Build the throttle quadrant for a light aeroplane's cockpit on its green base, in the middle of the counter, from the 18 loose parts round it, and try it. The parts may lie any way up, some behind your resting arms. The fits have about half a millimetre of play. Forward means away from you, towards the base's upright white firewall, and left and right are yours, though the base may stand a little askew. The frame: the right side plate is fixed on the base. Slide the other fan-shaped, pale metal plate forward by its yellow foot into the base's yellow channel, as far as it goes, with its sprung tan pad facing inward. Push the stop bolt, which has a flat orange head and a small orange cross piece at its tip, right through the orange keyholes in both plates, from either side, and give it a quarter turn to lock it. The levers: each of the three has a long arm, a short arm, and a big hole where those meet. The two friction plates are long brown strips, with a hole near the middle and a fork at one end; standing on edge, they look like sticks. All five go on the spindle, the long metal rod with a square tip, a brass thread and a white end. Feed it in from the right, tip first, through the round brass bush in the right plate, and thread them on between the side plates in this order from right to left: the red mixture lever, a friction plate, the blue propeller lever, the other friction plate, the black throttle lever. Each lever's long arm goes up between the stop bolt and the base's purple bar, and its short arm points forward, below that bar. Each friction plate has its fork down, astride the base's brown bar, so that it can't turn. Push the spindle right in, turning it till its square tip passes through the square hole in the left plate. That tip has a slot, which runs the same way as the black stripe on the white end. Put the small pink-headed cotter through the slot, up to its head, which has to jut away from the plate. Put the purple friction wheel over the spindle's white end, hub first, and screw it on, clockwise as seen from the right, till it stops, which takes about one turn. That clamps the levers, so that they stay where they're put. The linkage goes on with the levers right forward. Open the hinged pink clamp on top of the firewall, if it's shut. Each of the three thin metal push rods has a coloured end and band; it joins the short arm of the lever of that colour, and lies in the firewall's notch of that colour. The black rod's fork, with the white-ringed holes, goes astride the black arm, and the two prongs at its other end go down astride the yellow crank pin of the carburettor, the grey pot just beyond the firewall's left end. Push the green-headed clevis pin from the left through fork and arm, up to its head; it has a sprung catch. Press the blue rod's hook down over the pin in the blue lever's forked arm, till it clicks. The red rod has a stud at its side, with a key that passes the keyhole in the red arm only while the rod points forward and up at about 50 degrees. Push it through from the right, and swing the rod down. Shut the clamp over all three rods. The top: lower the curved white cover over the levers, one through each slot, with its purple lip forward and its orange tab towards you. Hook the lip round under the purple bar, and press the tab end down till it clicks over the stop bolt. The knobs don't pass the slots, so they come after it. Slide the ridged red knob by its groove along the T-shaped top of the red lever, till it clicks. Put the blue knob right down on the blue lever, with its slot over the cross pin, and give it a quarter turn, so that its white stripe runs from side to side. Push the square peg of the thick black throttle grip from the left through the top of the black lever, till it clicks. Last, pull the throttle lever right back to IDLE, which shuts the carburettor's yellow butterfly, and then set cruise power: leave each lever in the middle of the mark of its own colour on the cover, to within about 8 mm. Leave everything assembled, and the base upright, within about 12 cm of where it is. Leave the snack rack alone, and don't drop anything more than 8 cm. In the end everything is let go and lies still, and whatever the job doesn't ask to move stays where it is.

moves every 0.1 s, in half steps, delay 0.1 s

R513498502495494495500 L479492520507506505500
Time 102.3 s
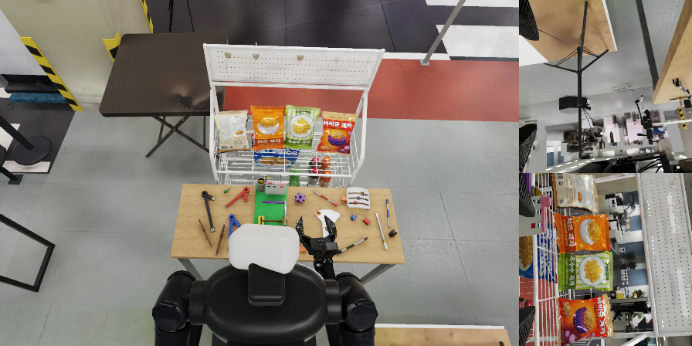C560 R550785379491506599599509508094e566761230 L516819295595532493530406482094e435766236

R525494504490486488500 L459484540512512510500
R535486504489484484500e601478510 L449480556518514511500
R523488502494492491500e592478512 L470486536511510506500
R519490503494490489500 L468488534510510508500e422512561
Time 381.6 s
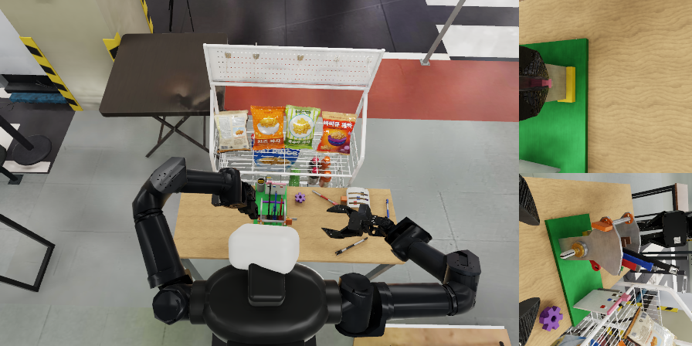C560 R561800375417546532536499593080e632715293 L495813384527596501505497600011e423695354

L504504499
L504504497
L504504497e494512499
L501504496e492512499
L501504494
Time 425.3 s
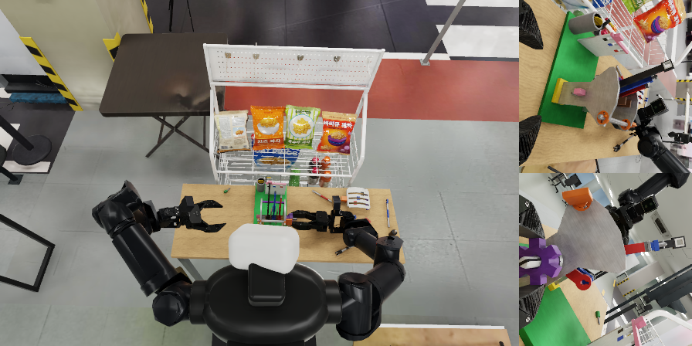C560 R528817382400501506506551586050e602757319 L463799380585547523526501403080e396697340

R500500500500500500460
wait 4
R500498500476500502490
R500498500452500503490
R500498498445500502490
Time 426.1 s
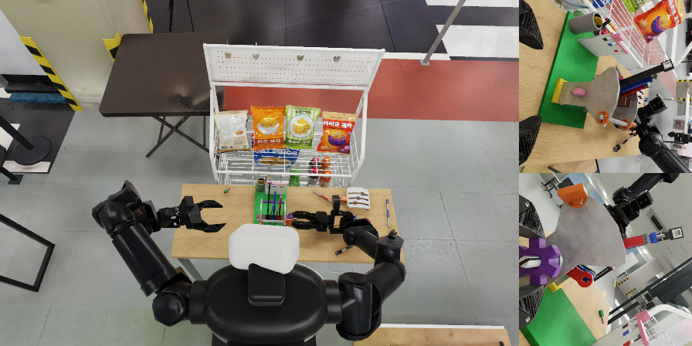C560 R528817382400501507506561579050e602756320 L463799380585547523526501403080e396697340

R496498499446500504490
R492498499446500504490
R494498499445498502490
R494498499445498502490
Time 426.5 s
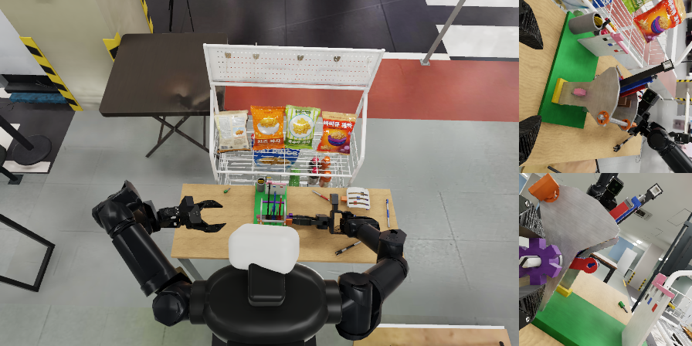C560 R528817382400501507505588547050e604752323 L463799380585547523526501403080e396697340

R500500500500500500490
R500500500500500500490
R498500500486500501490
R500500500494500499490
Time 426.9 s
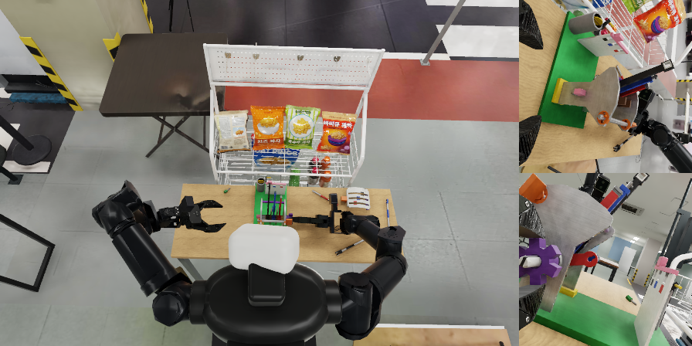C560 R528817382400502507504594535050e603751325 L463799380585547523526501403080e396697340

hold
hold
hold
hold
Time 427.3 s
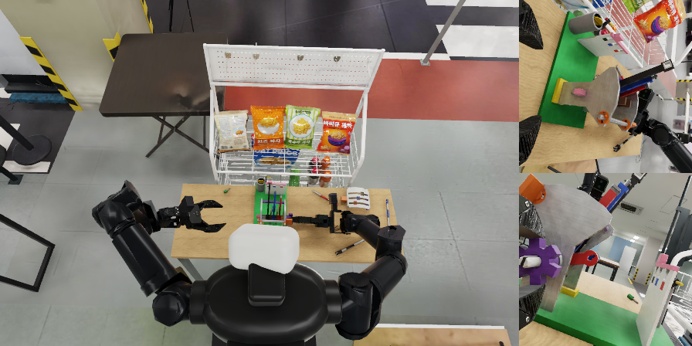C560 R528817382400502507504594534050e603751325 L463799380585547523526501403080e396697340

R500500500500500500516
R500500500500500500516
R500500500500500500514
R500500500500500500507
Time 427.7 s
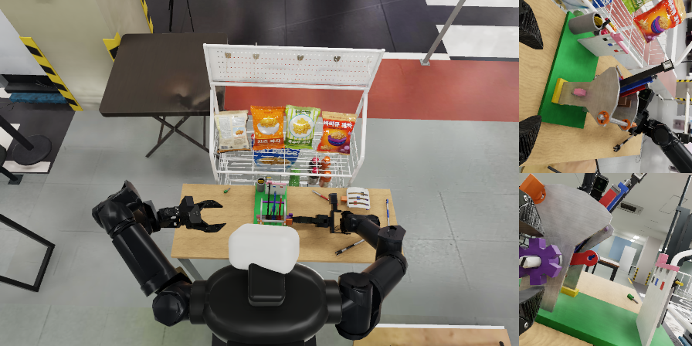C560 R528817382400502507504594534060e603751325 L463799380585547523526501403080e396697340

hold
hold
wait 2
R526500499
R553500498
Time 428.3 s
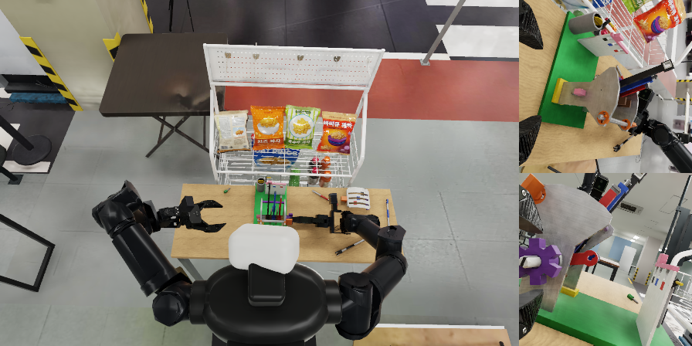C560 R529816382400501506503594534064e603750325 L463799380585547523526501403080e396697340

R558494504503498495500
R544484508508494490500
R520462519516488487500
R502448522521484484500
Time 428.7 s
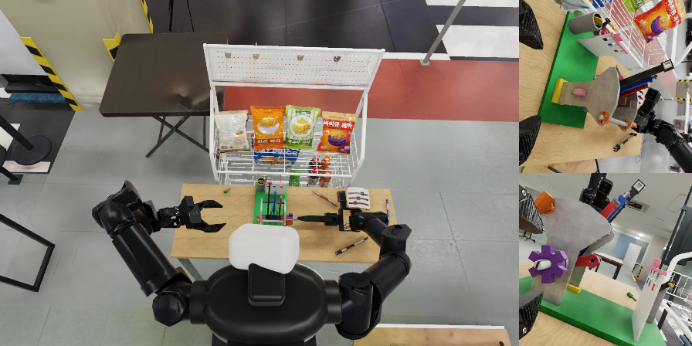C560 R538815383400506504507592538064e606747325 L463799380585547523526501403080e396697340

R489438530525484481500
R485436531527484481500
R482432536529484482494
R481432540529484482494
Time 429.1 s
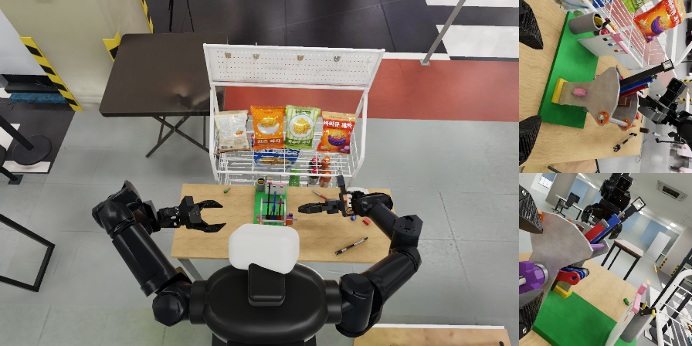C560 R536803389402521495515582555064e610737328 L463799380585547523526501403080e396697340

R481434542529484482489
R480434544529486482491
R480442546529486482488
R480450546531486482491
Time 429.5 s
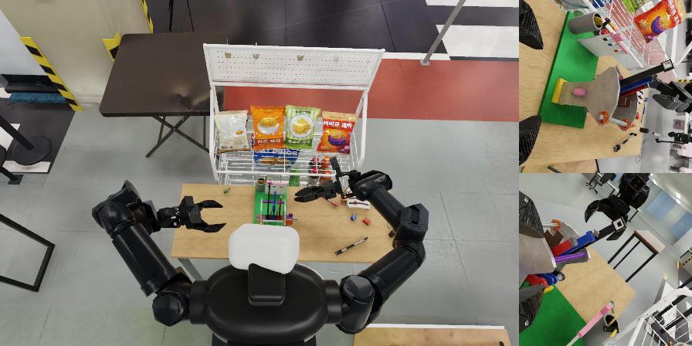C560 R533791397407535490518566573053e611728332 L463799380585547523526501403080e396697340

R478466547531486482487
R478474547529486482491
R478490549529486482487
R482502548529488482491
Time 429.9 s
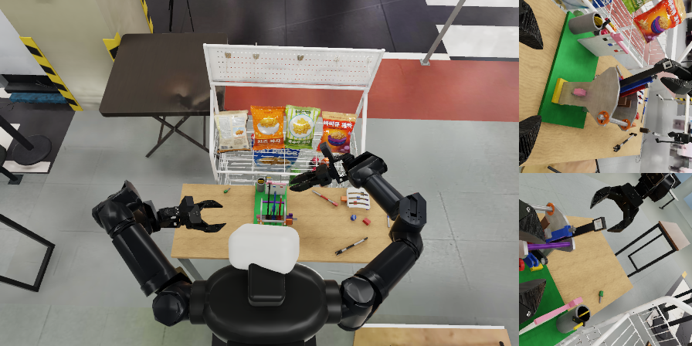C560 R528785407414550490517546587040e607723338 L463799380585547523526501403080e396697340

R480512544529488482487
R477516543529486482490e471484528
R468528534530488484492e472492524
R470536526526490485500
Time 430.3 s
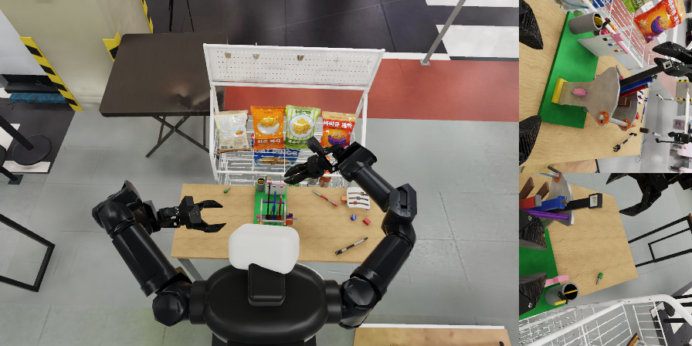C560 R523788416421562496513523596027e601721343 L463799380585547523526501403080e396697340

R475530509517492491500
R477526506513494494500
R482526503511494494500
R480522500509494494500
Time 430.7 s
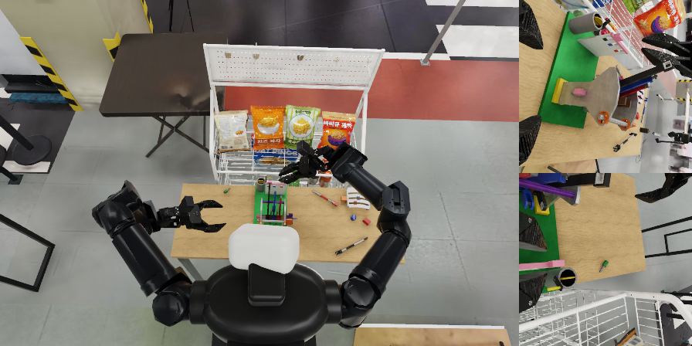C560 R518793419426567500509509599025e598721345 L463799380585547523526501403080e396697340

R486518501508496497500
R488514500506496497500
R492516499
R490514502504498497500
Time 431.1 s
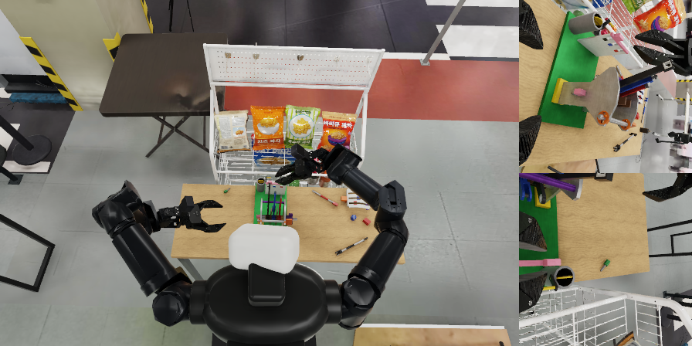C560 R515797420427569502506504600025e597723346 L463799380585547523526501403080e396697340

R492514503506498497500
R492512501506498497500
R496510499
R497506496
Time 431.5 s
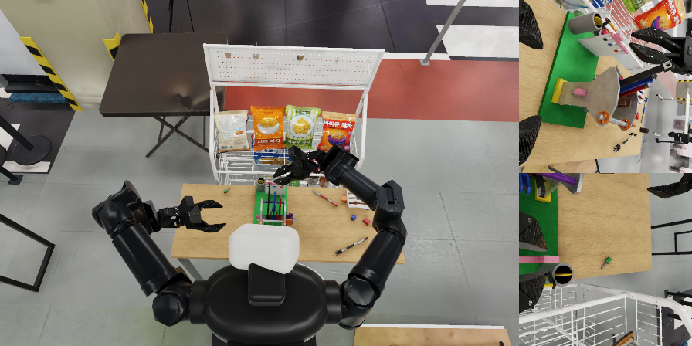C560 R513799421428570503505500600025e596723346 L463799380585547523526501403080e396697340

hold
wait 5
R492510499
R486516501
R487518498
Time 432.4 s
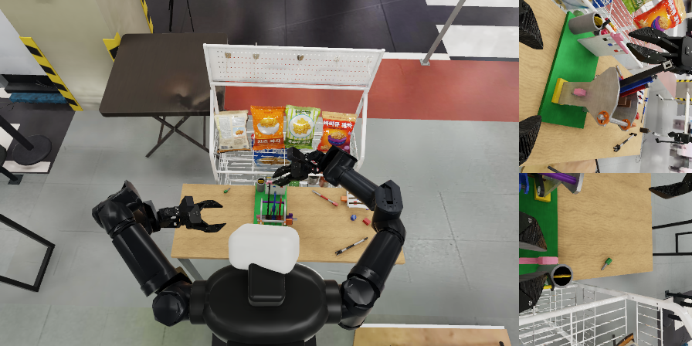C560 R512800420429570503505500600025e595724347 L463799380585547523526501403080e396697340

R496510501
R496508501
R494508501
R492512499
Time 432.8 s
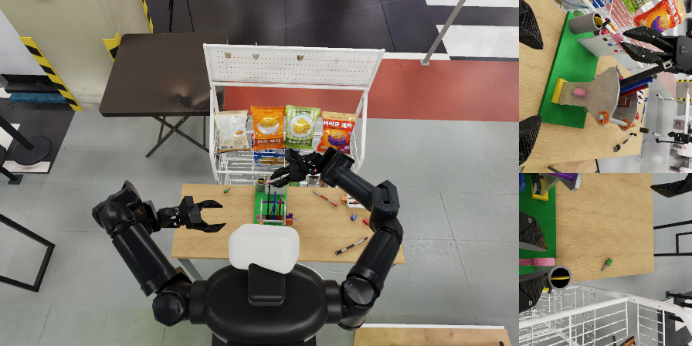C560 R510802420429570503505500600025e593725347 L463799380585547523526501403080e396697340

R494510501
R494508501
R494508503
R496504503
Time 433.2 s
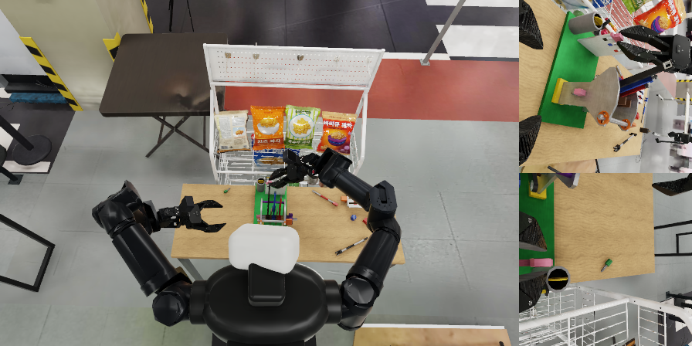C560 R508804420429570503505500600025e592726348 L463799380585547523526501403080e396697340

hold
R502500502500502500476
R502500502500500500476
R502500500500500500483
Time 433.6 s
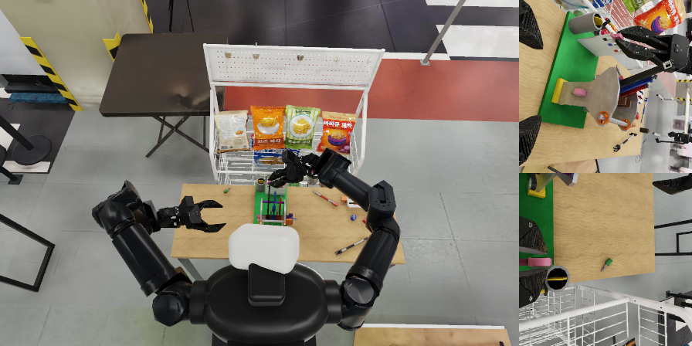C560 R508805420429570503505500600014e591726348 L463799380585547523526501403080e396697340

R502500500500500498491
R502500500500500498491
R502500498500500500491
hold
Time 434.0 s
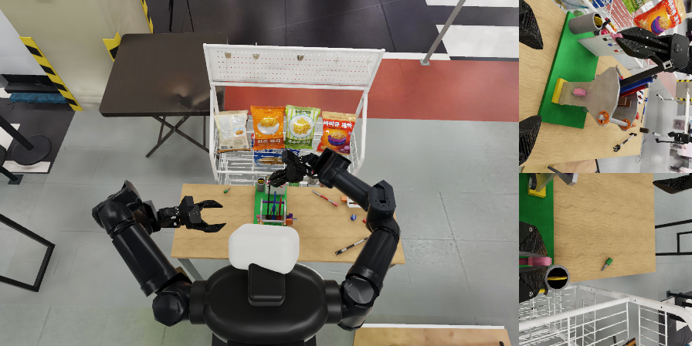C560 R508805420429570504505500600010e591726348 L463799380585547523526501403080e396697340

hold
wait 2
R506480499499500506491
R512462498500500512491
R520454498501500516491
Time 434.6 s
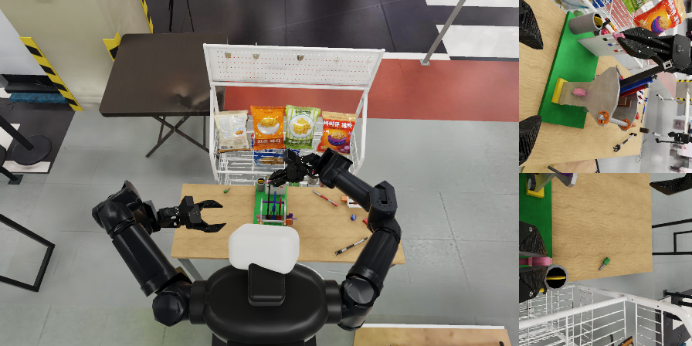C560 R509801420426567504505500600010e594726347 L463799380585547523526501403080e396697340

R524456498499500516491
R530462498499500514491
R534466498501500514491
R540472497501500516491
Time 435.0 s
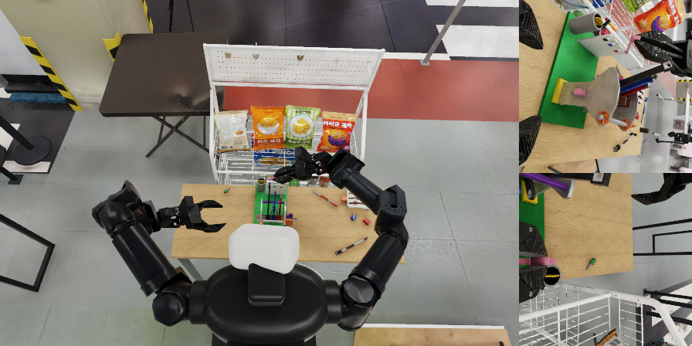C560 R514793420419559504505500600010e599726343 L463799380585547523526501403080e396697340

R544476498501500516491
R546486498499500514491
R548492497499500514491
R546500498500500512491
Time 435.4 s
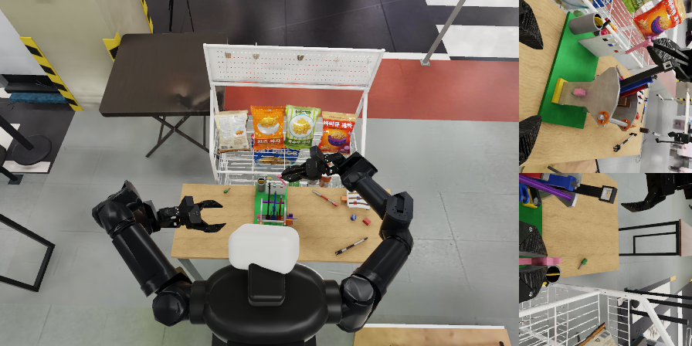C560 R522790420413550504505500600010e602728340 L463799380585547523526501403080e396697340

R542506498500500510491
R536508497499500508491
R524510500
R520512498498502500491
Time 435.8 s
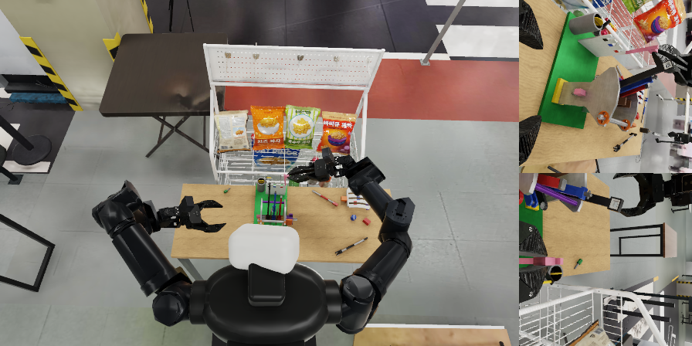C560 R528789419410542504504499600010e602732339 L463799380585547523526501403080e396697340

R520514498498502502491
R524516498
R524516500498500502491
R522516498
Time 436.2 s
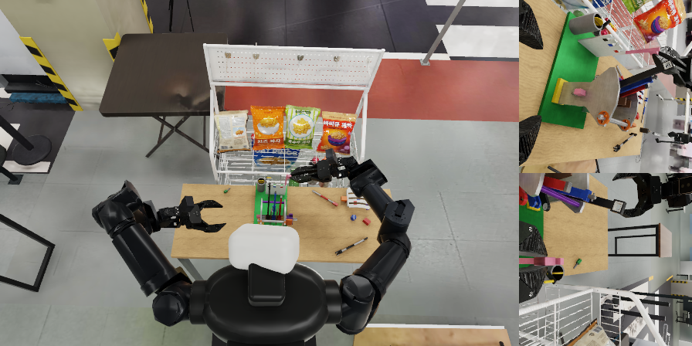C560 R530789419408539504504499600010e602733338 L463799380585547523526501403080e396697340

R524518498498502502491
R518516499
R514516499
R508514499
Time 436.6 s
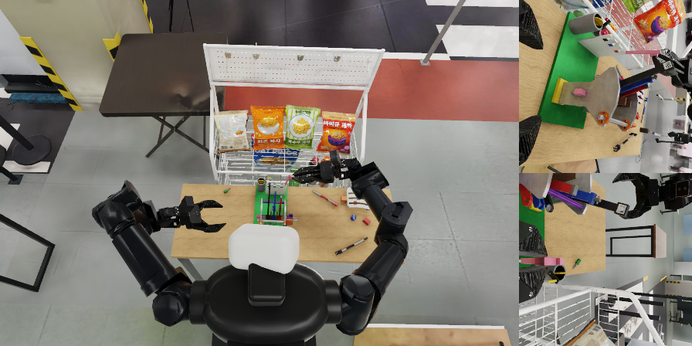C560 R533790419407537504504499600010e600735338 L463799380585547523526501403080e396697340

R508512499
R508512499
R508512499
R508512499
R508512499
R508512499
R508512499497502496514
R508512499497502496510
R504510499498500498508
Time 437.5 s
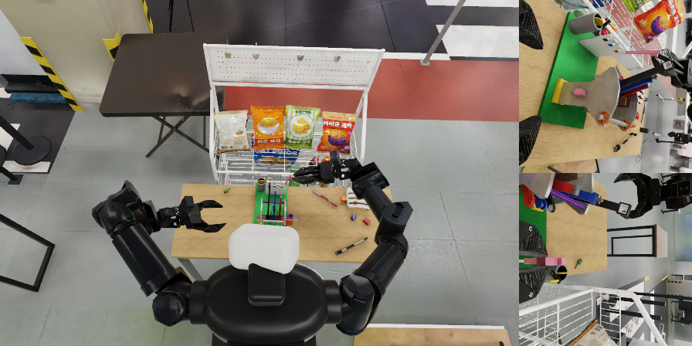C560 R534791419408538504505500600014e600735338 L463799380585547523526501403080e396697340

hold
hold
R502496502
hold
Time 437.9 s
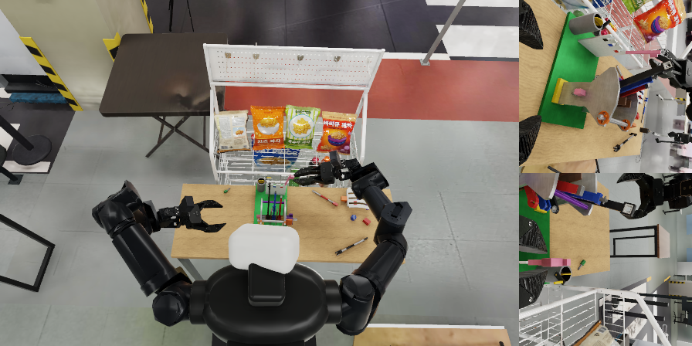C560 R534792419408538504504500600019e601735338 L463799380585547523526501403080e396697340

R527492501
R551488499
R566494494501502496500
R566502482503498493500
R557514467502492489500
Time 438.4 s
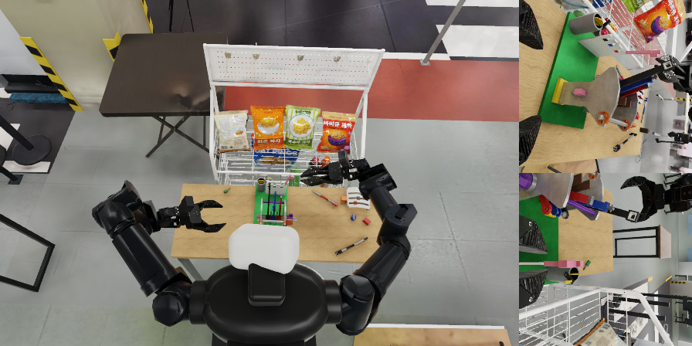C560 R543791417408540503504500600019e603735337 L463799380585547523526501403080e396697340

R554526460503492485500
R543522459501492486500
R539522458501492486500
R541522456503490485500
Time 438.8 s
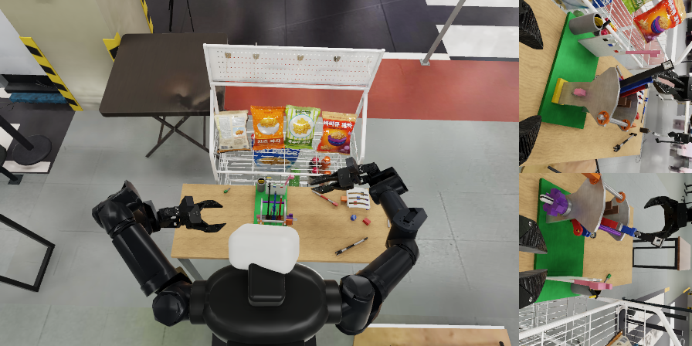C560 R554796409413549499497498600019e608733333 L463799380585547523526501403080e396697340

R545524455503490485500
R542524454503490485500
R542526454503490483500
R543524456503490483500
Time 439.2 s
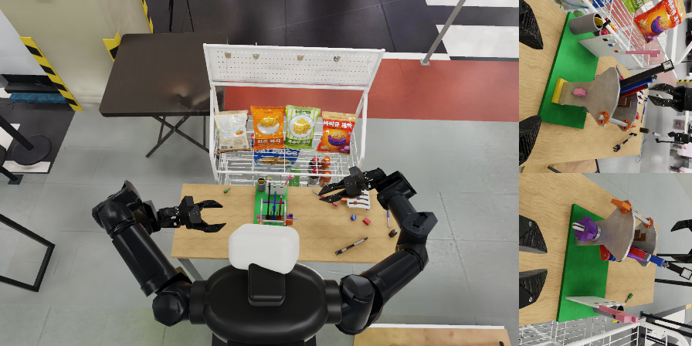C560 R564801399419559494490497599019e614730328 L463799380585547523526501403080e396697340

R541522456503490485500
R544524453503490485500
R543524456503490485500
R541524456505490485500
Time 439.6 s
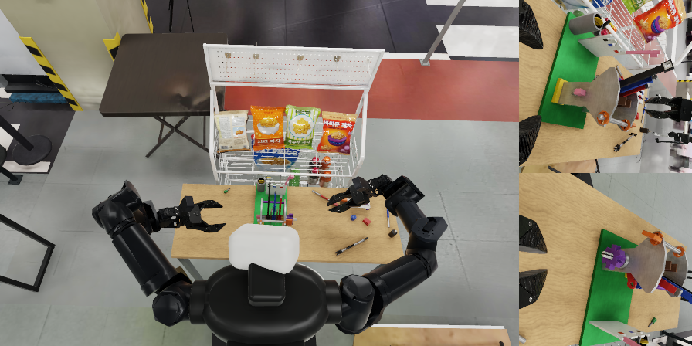C560 R573807389428568489482496598019e619727322 L463799380585547523526501403080e396697340

R542524454505490485500
R542522454503490485500
R541522456503490485505
R543524456503490485505
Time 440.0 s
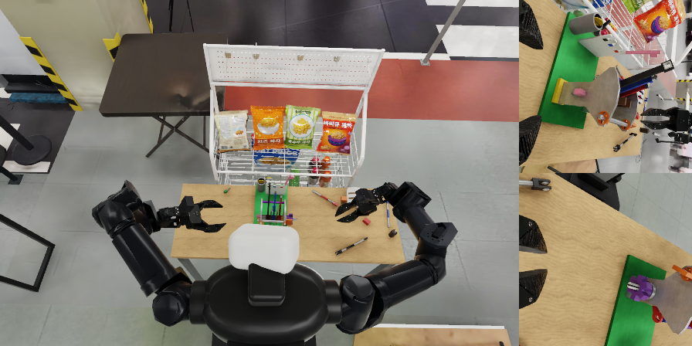C560 R582812379437577486474496596019e623724317 L463799380585547523526501403080e396697340

R543524456503490485500
R543524456503490485500
R541524456503490485500
R537522459501492486500
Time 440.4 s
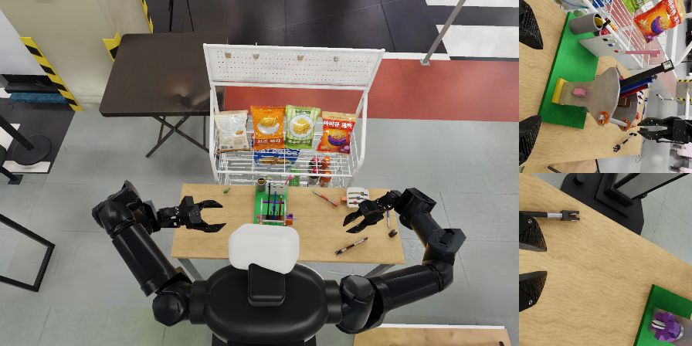C560 R592818370448584484466497594023e626722311 L463799380585547523526501403080e396697340

R522512474501496492500
R517510481503496493500
R521512480503494493500
R521510480501496494500
